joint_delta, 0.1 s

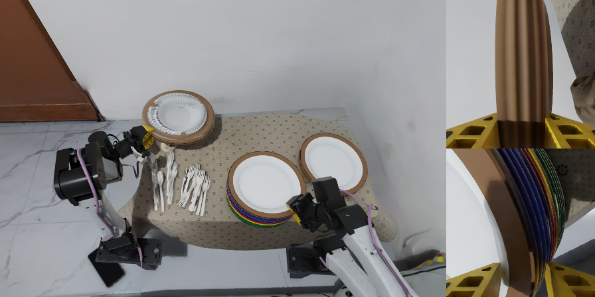R joints 20 35 27 -55 -15 71, 137 -215 98, 32 38 -86, -65 -57 -50, 33. L joints 20 104 30 63 66 99, 381 288 138, 69 -72 -8, -7 4 -100, 29. Camera -159 19 965, 51 1 -86, 5 -100 2

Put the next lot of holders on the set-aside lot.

R500505532475499500467 L500500500500500500471
